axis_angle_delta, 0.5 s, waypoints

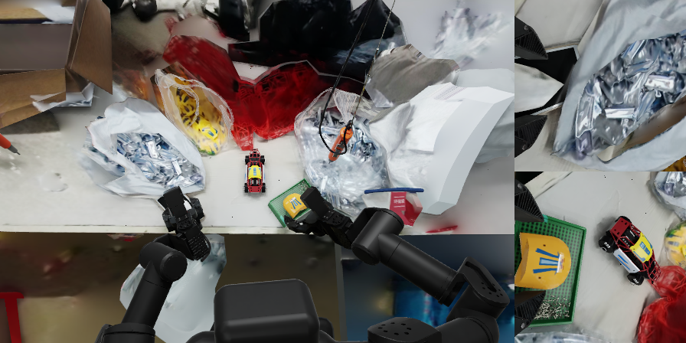R 430 -118 33, 46 45 -76, 71 -71 0, 80. L 436 233 27, 59 27 -76, 42 -91 0, 68. Camera 54 6 1374, 34 0 -94, -1 -100 0

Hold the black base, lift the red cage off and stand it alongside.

right position: -0.5 2.0 4.5; rotation: 0.15 -0.29 -0.95 5.5; gripper: 8.0
left position: 2.0 -4.0 5.0; rotation: -0.17 0.66 -0.73 5.5; gripper: 6.9
